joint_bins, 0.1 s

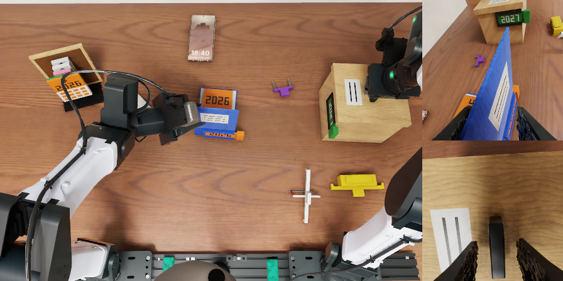R joints -17 104 88 -59 -5 -14, 385 -357 158, 25 -1 -97, -5 -100 0, 34. L joints -14 84 41 4 52 48, 314 51 176, 30 -87 -40, -95 -21 -24, 36. Camera 3 20 883, 34 0 -94, 0 -100 0

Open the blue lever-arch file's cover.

128 128 128 128 128 128 92 126 122 117 138 126 138 99
